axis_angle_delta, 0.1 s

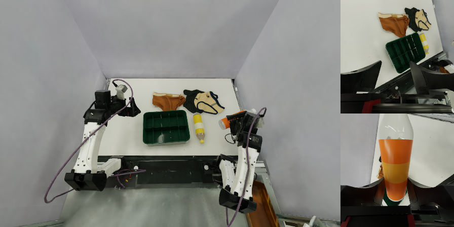R 213 -342 230, 74 -22 -63, -66 -38 -65, 57. L 269 217 273, 65 -48 -58, -34 -88 34, 91. Camera -169 10 943, 52 -1 -85, -1 -100 0

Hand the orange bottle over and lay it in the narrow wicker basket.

right position: -3.3 -1.2 -1.3; rotation: 0.57 0.37 -0.73 14.9; gripper: 3.8
left position: 0.0 0.6 -1.3; rotation: 0.37 0.84 0.40 2.9; gripper: 9.1
